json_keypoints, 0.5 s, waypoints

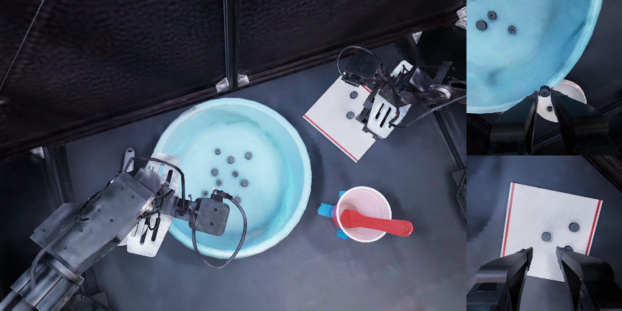R 271 -236 61, 18 16 -97, 64 -77 -1, 29. L 203 204 135, -1 2 -100, -87 50 2, 12. Camera 132 98 751, 19 -6 -98, -31 -95 0
{"right": {"points": [248.9, -255.5, 177.1, 255.3, -217.3, 60.9, 286.7, -255.1, 60.6]}, "left": {"points": [203.8, 201.6, 255.0, 189.0, 212.0, 135.3, 216.6, 196.1, 134.8]}}

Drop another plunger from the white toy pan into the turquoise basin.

{"right": {"points": [254.8, -253.2, 156.7, 260.1, -215.3, 40.3, 291.8, -253.7, 39.9]}, "left": {"points": [202.1, 166.8, 245.1, 193.8, 172.2, 125.1, 211.1, 162.2, 125.1]}}
